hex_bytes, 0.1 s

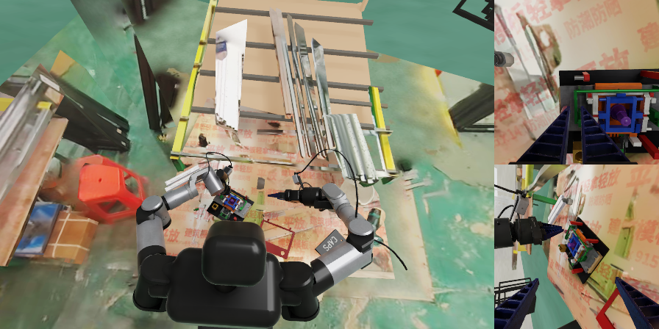R 153 1198 379, -82 52 24, 56 82 13, 103. L -112 1297 448, 13 97 22, 86 0 -51, 17. Camera 1379, 1 91 42, 100 -1 0

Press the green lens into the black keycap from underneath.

80080080080080080000E8048037BA800800800D55
